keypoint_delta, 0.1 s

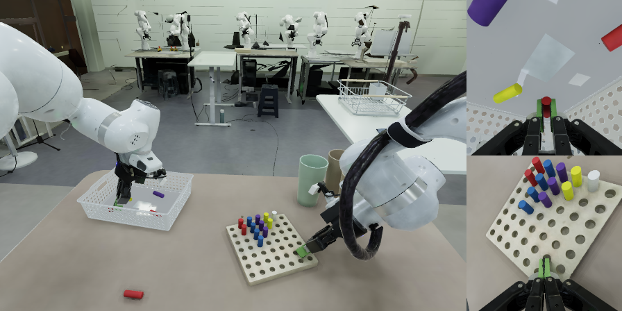R 182 534 478, -65 76 7, 53 38 76, 0. L -356 546 664, -35 93 -14, 38 0 -93, 12. Camera 565, 1 48 88, 100 -1 0

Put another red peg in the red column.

R500500500 L509473499496501511505501490
